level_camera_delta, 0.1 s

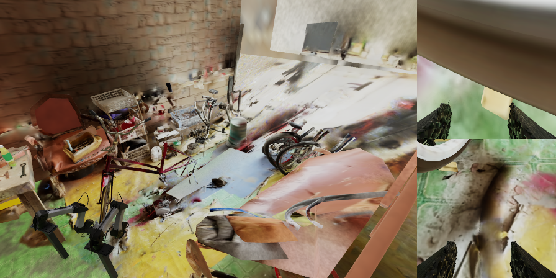R -847 1828 1188, -47 68 56, 77 1 64, 45. L -1135 2026 1302, 43 83 35, 73 -8 -68, 47. Camera 1269, 0 55 83, 100 0 0

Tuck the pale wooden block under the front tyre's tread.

R500500500500500500499 L499500503500500500499
